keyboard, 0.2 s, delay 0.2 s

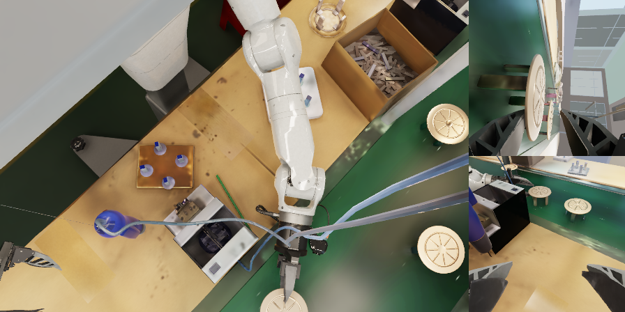R -353 751 -73, 78 60 -17, -23 2 -97, 79. L 110 897 -97, -15 17 -97, -2 -99 -17, 34. Camera 968, 0 97 24, 100 0 0

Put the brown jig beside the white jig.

L> f1 z22
